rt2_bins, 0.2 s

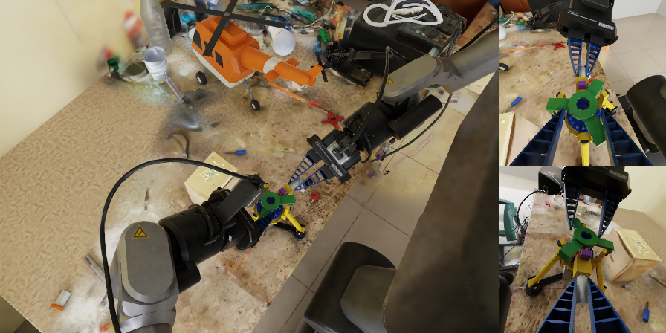R 239 -84 118, 36 81 -46, 92 -23 31, 14. L 265 8 143, -26 -82 -51, -96 30 0, 47. Camera 156 215 733, 27 -40 -88, -82 -57 0

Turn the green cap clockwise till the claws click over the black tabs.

0 128 128 128 128 128 128 255 130 139 135 128 129 140 138
